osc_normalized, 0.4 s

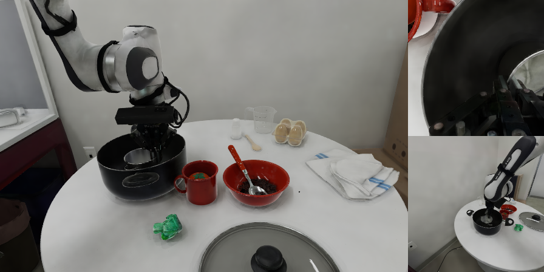R 618 101 71, -1 2 -100, -47 88 2, 4. Camera 133 -361 429, 77 48 -42, 50 -86 -6

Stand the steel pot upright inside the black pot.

[0.001, 0.001, -0.002, -0.005, -0.004, -0.002, 1.00]
